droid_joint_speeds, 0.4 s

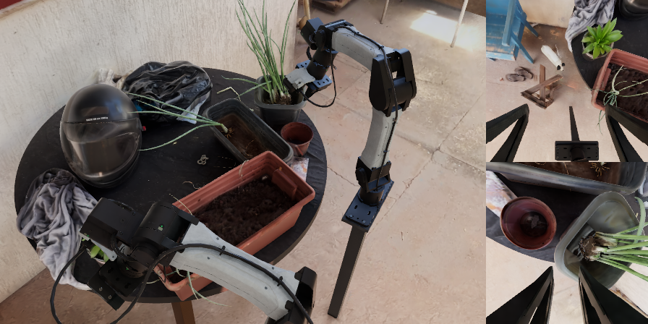R joints -31 92 83 -68 -13 -101, 306 -449 175, 30 7 -95, 91 -32 27, 33. L joints 12 78 99 -84 6 11, 279 355 310, 47 1 -88, 0 -100 -1, 98. Camera -146 610 1090, 36 -57 -73, -85 -53 0

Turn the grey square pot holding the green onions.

[0.00, 0.11, 0.02, 0.00, 0.00, 0.00, 0.66, 0.00, 0.00, 0.00, 0.00, 0.00, 0.00, 0.00]
